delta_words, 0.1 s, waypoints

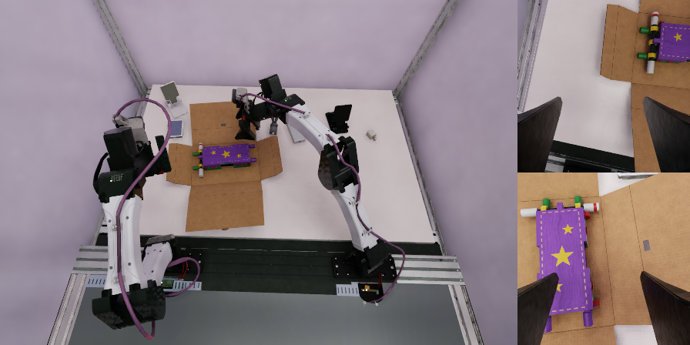R -73 795 644, -89 45 2, 0 -6 100, 86. L -317 700 431, -15 63 76, 98 -1 19, 86. Camera 930, 0 87 49, 100 0 0

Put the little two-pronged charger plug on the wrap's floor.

R right 45 up 28 away 22 tipnear 1 cw 8 tipright 2 open 1 L right 0 tipaway 0 open 1
